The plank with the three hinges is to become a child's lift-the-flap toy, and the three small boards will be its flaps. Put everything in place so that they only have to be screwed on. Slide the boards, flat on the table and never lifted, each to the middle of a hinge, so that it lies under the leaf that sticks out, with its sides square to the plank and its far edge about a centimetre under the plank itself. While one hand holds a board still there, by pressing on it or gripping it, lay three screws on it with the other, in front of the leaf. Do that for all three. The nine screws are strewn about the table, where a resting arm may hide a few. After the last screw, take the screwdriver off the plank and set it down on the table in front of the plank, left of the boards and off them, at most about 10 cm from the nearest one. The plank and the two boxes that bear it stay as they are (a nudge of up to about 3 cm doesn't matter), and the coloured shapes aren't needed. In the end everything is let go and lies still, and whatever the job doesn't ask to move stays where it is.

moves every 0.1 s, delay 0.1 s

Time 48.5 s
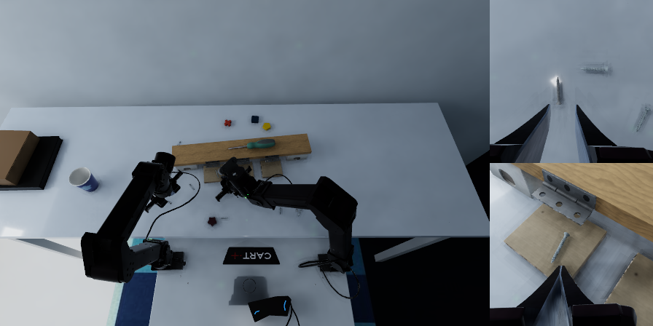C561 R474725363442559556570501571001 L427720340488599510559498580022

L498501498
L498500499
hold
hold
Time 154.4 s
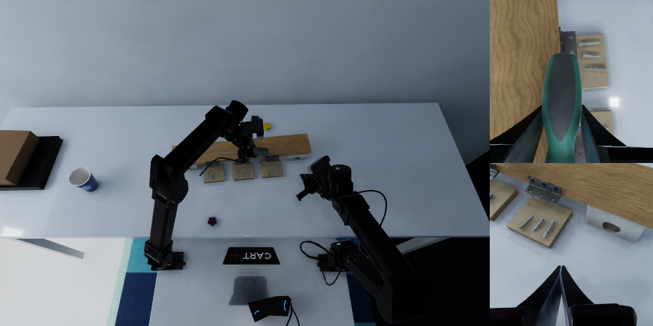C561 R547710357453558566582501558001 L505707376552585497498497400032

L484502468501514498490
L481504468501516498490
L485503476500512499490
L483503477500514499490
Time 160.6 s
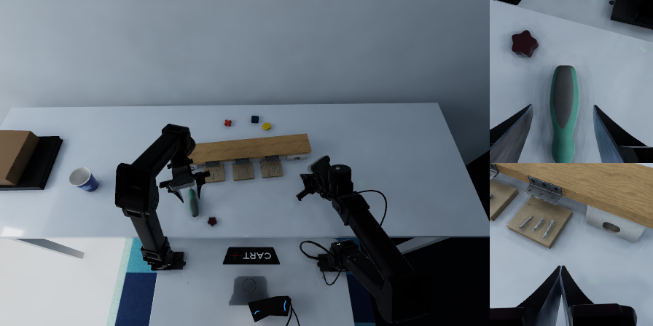C561 R547710357453558566582501558001 L449715337514583445404499474054

hold
hold
hold
hold
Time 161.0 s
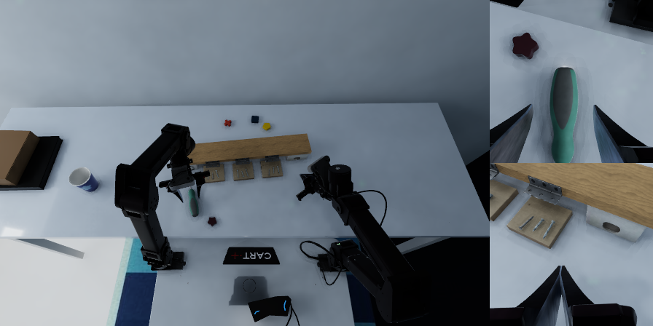C561 R547710357453558566582501558001 L449715336514582445404499474054

hold
hold
hold
hold
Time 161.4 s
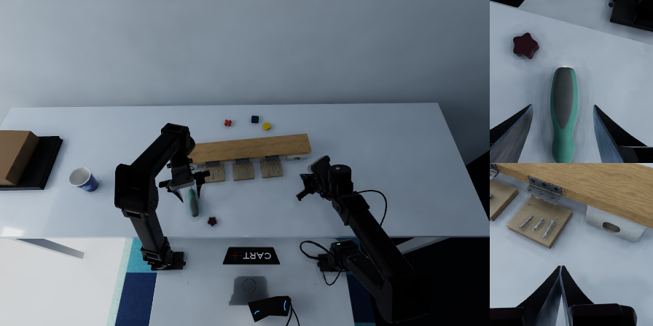C561 R547710357453558566582501558001 L449714336514583446404499473054

hold
hold
hold
hold
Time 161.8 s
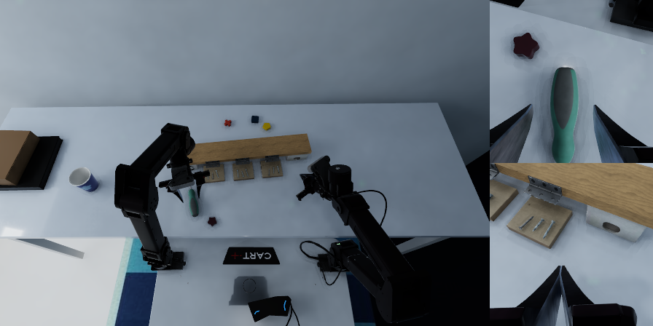C561 R547710357453558566582501558001 L449714336515583446404499473054

done
